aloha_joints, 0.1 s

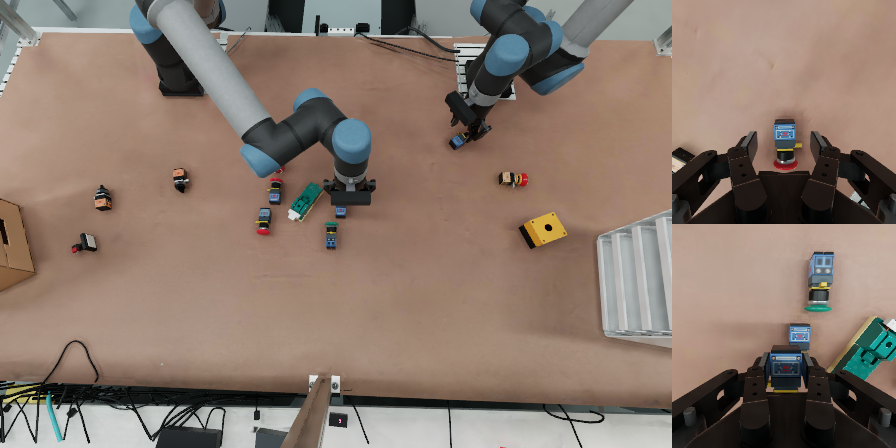R joints -140 -49 73 -114 -90 39, 481 50 105, -1 0 -100, 2 -100 0, 32. L joints -236 -110 148 -129 -90 4, 261 383 97, 0 0 -100, -86 -51 0, 56. Camera 835 35 937, -31 -2 -95, -2 100 -2
[-4.110, -1.913, 2.584, -2.244, -1.571, 0.072, 0.66, -2.447, -0.847, 1.268, -1.989, -1.570, 0.679, 0.38]

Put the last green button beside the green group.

[-4.099, -1.961, 2.613, -2.227, -1.570, 0.103, 0.66, -2.396, -0.707, 1.118, -1.980, -1.570, 0.750, 0.00]
